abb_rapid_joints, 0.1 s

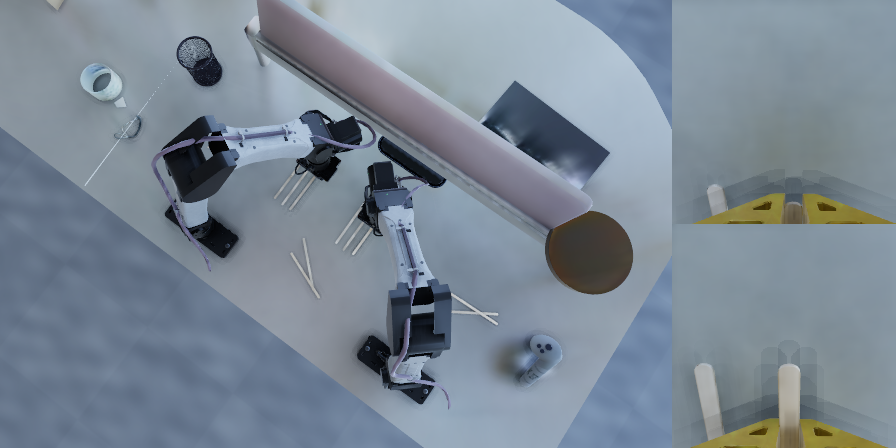R joints 42 119 83 -55 0 43, 280 -57 17, -2 -1 -100, -1 -100 1, 5. L joints -28 113 74 -52 1 -28, 305 147 18, -2 1 -100, 0 -100 -1, 5. Camera 124 -43 964, 9 7 -99, 58 -81 -1
T_ROB_R: MoveAbsJ [41.8,119.3,83.0,-55.1,0.1,42.5], vmax, fine, tool0;
T_ROB_R: g_MoveTo 4.9;
T_ROB_L: MoveAbsJ [-28.0,113.1,73.9,-52.3,0.6,-27.8], vmax, fine, tool0;
T_ROB_L: g_MoveTo 5.0;

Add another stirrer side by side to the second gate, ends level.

T_ROB_R: g_MoveTo 0.0;
T_ROB_L: MoveAbsJ [-28.0,113.1,73.9,-52.3,0.5,-27.8], vmax, fine, tool0;
T_ROB_L: g_MoveTo 0.0;
